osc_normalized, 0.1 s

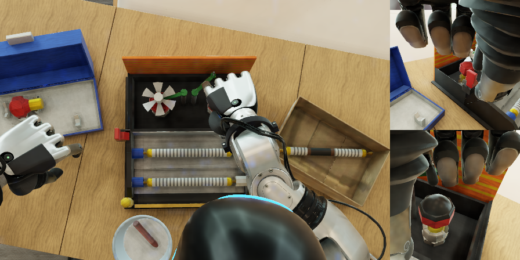R 311 -14 109, -9 -5 -99, -90 -43 10, 67, tips -18 -66 138, -19 -151 138, 0 -89 87, 13 -92 84, 29 -94 79. L 180 200 179, -3 -29 -96, 85 -51 13, 25, tips -7 86 142, -9 123 145, 3 86 87, 16 91 87, 32 92 84. Camera 149 27 879, 16 0 -99, 18 -98 3

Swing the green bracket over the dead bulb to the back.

[0.009, 0.003, 0.002, 0.000, 0.000, 0.000, -0.65, 0.000, 0.000, 0.000, 0.000, 0.000, 0.000, 0.000, 0.000, 0.000, 0.000, 0.000, 0.000, 0.000, 0.000, 0.000, 0.000, 0.000, 0.000, 0.000, 0.000, 0.000, 0.46, 0.000, 0.000, 0.000, 0.000, 0.000, 0.000, 0.000, 0.000, 0.000, 0.000, 0.000, 0.000, 0.000, 0.000, 0.000]
